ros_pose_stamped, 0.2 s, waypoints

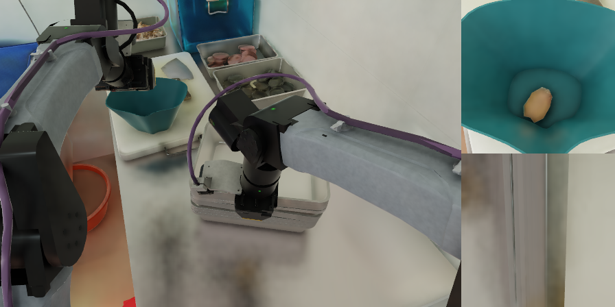R 366 16 120, 29 4 -96, 95 -12 28, 29. L 592 269 234, 75 5 -66, 7 -100 0, 56. Camera 20 52 595, 70 1 -71, 1 -100 0
right_pose: {position: {x: 0.3657, y: 0.0156, z: 0.1204}, orientation: {x: 0.737, y: 0.660, z: 0.122, w: 0.080}}
right_gripper: {position: 0.0290}
left_pose: {position: {x: 0.5915, y: 0.2691, z: 0.2336}, orientation: {x: -0.911, y: -0.030, z: -0.412, w: 0.014}}
left_gripper: {position: 0.0556}

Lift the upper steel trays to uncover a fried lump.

right_pose: {position: {x: 0.3665, y: 0.0157, z: 0.1209}, orientation: {x: 0.738, y: 0.660, z: 0.122, w: 0.078}}
right_gripper: {position: 0.0000}
left_pose: {position: {x: 0.5935, y: 0.2692, z: 0.2326}, orientation: {x: -0.911, y: -0.030, z: -0.412, w: 0.013}}
left_gripper: {position: 0.0559}
